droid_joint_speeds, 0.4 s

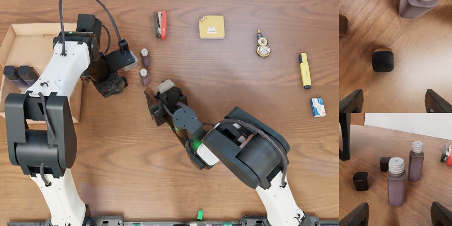R joints 46 129 43 74 12 2, 379 71 57, 83 52 -19, 53 -85 1, 57. L joints -5 118 87 -55 14 53, 400 190 58, 7 -24 -97, -84 -54 7, 58. Camera 22 30 886, 33 0 -95, 0 -100 0

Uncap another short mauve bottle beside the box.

[-0.23, -0.48, -0.23, -0.36, -0.67, -0.19, 0.36, 0.27, -0.09, 0.21, -0.44, 0.07, 0.61, 0.42]
